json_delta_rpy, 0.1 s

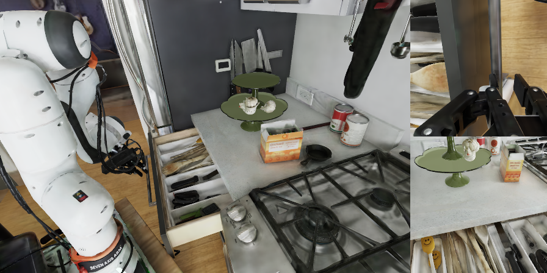R 247 286 -67, 34 -20 -92, -80 45 -40, 26. Camera 51 -484 584, 50 66 -56, 75 -65 -11

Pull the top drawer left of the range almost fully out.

{"arm": {"position": {"x": 9.7, "y": -3.7, "z": 12.7}, "rotation": {"roll": 2.2, "pitch": 0.7, "yaw": -5.8}}}
